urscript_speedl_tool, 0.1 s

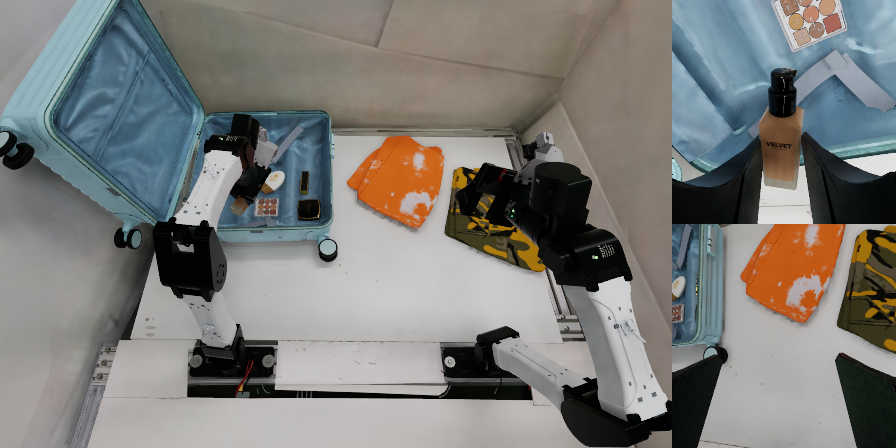R 288 602 418, -15 46 87, 95 31 1, 95. L -244 790 553, -10 93 34, 89 23 -39, 31. Camera 955, 0 86 51, 100 0 0

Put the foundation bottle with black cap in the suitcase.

speedl(in_tool([0.000, 0.000, 0.000, 0.00, 0.00, 0.00]), a=5) # right
rq_move(1) # right
speedl(in_tool([-0.065, -0.127, 0.189, -0.03, 0.04, 0.07]), a=5) # left
rq_move(255) # left
